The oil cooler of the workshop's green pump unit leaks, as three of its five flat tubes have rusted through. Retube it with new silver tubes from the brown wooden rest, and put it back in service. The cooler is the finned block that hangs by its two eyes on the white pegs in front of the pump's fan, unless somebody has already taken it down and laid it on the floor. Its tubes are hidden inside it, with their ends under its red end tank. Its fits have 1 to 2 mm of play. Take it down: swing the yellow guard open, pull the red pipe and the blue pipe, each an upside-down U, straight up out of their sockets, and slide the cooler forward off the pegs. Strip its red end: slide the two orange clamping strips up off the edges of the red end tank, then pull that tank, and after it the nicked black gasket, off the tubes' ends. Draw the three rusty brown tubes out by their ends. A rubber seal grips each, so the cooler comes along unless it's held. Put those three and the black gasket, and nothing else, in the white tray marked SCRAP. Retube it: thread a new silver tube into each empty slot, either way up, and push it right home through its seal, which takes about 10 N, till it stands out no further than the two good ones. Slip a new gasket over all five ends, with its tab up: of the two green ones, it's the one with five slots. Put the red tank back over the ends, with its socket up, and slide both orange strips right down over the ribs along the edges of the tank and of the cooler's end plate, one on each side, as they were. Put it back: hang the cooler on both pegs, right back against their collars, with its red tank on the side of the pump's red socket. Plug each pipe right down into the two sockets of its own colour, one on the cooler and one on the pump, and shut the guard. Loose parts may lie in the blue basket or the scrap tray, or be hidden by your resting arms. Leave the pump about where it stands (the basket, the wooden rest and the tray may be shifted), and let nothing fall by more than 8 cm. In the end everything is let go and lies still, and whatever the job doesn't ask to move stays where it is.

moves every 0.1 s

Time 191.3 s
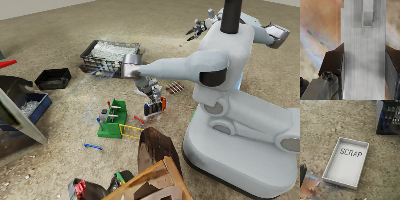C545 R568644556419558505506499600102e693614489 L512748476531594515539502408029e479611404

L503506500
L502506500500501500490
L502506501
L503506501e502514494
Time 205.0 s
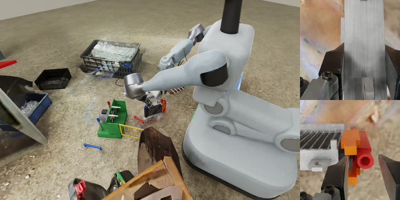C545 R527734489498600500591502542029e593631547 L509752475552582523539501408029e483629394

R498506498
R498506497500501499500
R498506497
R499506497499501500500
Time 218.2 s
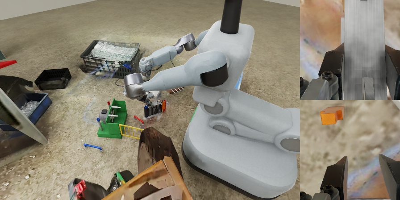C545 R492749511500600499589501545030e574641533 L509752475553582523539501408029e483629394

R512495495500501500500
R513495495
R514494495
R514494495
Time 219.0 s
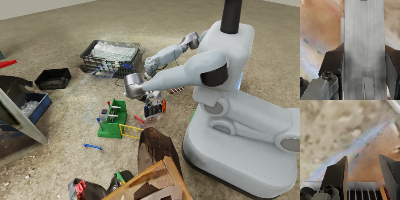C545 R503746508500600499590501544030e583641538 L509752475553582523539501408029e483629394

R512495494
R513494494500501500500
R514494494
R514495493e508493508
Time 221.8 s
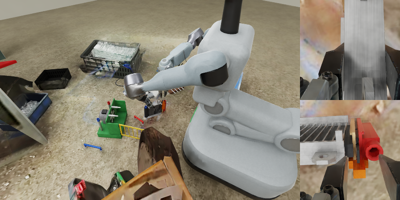C545 R527736485499600499592502539030e593636544 L509752475553582523539501408029e483629394

R503502492500501499500e492497500
R501501494
R500501495
R501502496
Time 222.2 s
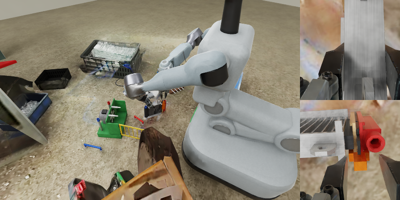C545 R527737482499600498592501538030e590636543 L509752475553582523539501408029e483629394

R502502496
R502502496
R502502496
R501502495
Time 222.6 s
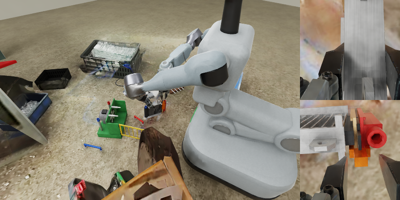C545 R528738480500600499592501538030e590637542 L509752475553582523539501408029e483629394

R502502495
R502502495
R502502496e496497500
R501502495e495497500
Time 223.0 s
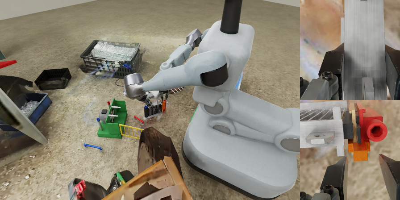C545 R529739478500600498592501538030e589637542 L509752475553582523539501408029e483629394

R500501497
hold
hold
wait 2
R499505500
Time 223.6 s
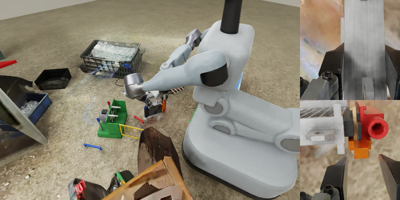C545 R529739478500600499592501538030e588637542 L509752475553582523539501408029e483629394

R499511500
R501513500500501500500
R502514500
R501514500
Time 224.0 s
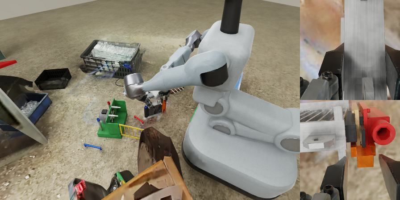C545 R528744478499600498593501537030e588639541 L509752475553582523539501408029e483629394

R501511500
R501505501500499500470
R501502500500499500470
R501501500500500500481
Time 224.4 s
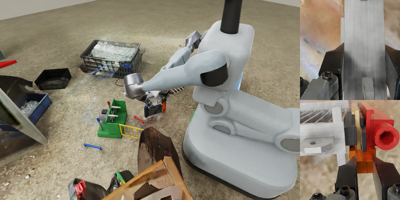C545 R528746478499600498593501538014e588640540 L509752475553582523539501408029e483629394

R501500500500500500488
R501500500500500500488
R501501500500500500488
R501495500
R501488500
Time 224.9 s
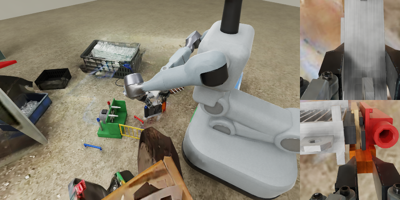C545 R529745478499600499593501538014e588640540 L509752475553582523539501408029e483629394

R500484501
R499483501
R499488500
R500488500
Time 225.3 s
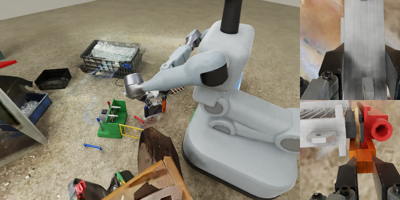C545 R529740478499600499593501538014e588638542 L509752475553582523539501408029e483629394

R500486501
R499483501
R499483500
R500488500
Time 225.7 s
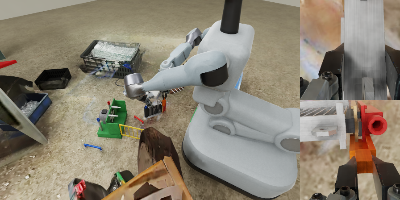C545 R529735478499600499593501538014e588635543 L509752475553582523539501408029e483629394

R500488500
R500486501
R499483500
R499483501
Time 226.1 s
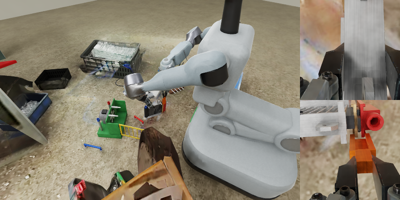C545 R529730478499600499593501538014e588634544 L509752475553582523539501408029e483629394

R499483501
R499485501
R500491500e497492503
R500496500e497494502
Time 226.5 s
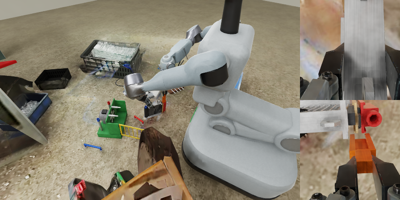C545 R528726477499600498593501538014e587631545 L509752475553582523539501408029e483629394

hold
hold
hold
R499495505
R497491508
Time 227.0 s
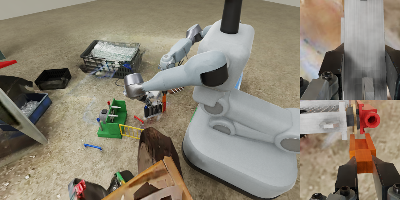C545 R528724479499600498593501538014e587630546 L509752475553582523539501408029e483629394

R495488510501499500490
R495488509
R495488509500499501490
R495488510
